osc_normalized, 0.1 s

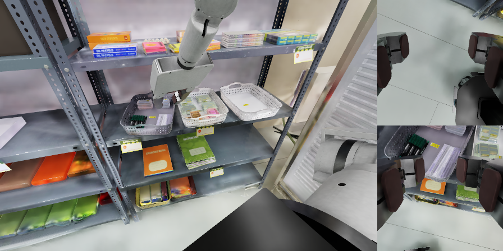R 581 -271 217, 67 -8 -74, -15 -99 -2, 60. L 450 435 -68, 28 -2 -96, 1 -100 3, 102. Base. Head -33 38. Camera 46 -33 545, 67 -42 -61, -54 -84 -1

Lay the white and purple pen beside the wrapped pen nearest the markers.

done
